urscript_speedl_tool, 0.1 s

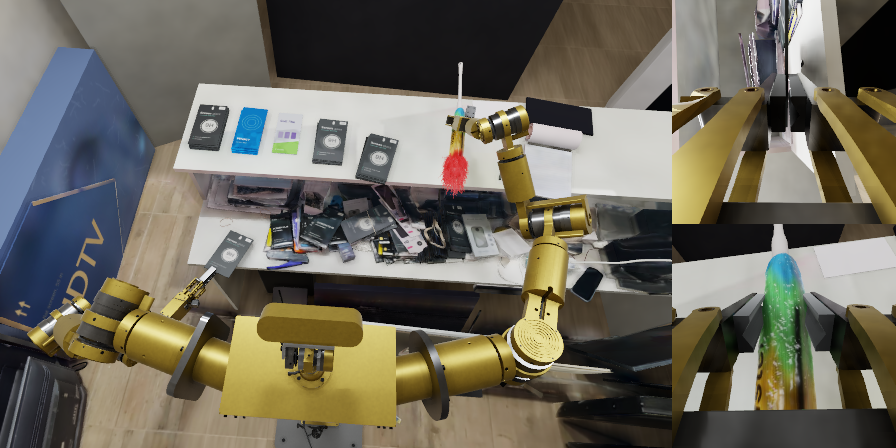R 432 1002 898, 15 70 70, 98 0 -21, 32. L -437 1401 508, 52 17 84, -9 99 -15, 3. Camera 1464, 2 89 45, 100 -2 0

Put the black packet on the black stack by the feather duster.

speedl(in_tool([0.005, 0.003, -0.005, 0.03, -0.04, 0.01]), a=5) # right
rq_move(255) # right
speedl(in_tool([0.000, 0.000, 0.000, -0.08, 0.01, 0.01]), a=5) # left
rq_move(255) # left
